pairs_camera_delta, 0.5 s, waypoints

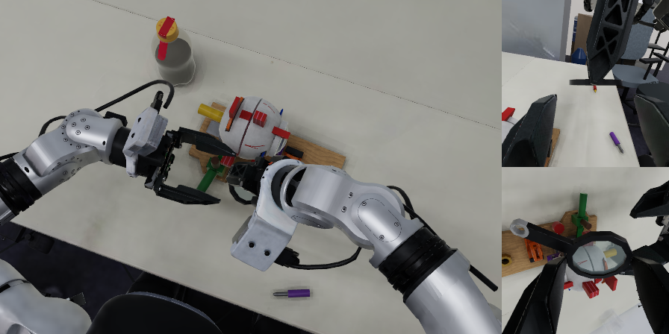R 0 20 750, -40 -2 91, -81 -45 -37, 47. L -40 11 761, 95 29 -8, -30 87 -40, 59. Camera 941, 0 -26 -97

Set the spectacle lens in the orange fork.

R: position x=+0 y=+0 z=-1 rotation rx=+0.1 ry=+0.0 rz=+0.0 grip=-45 | L: position x=+33 y=+12 z=-4 rotation rx=+0.3 ry=+0.4 rz=+0.1 grip=+1
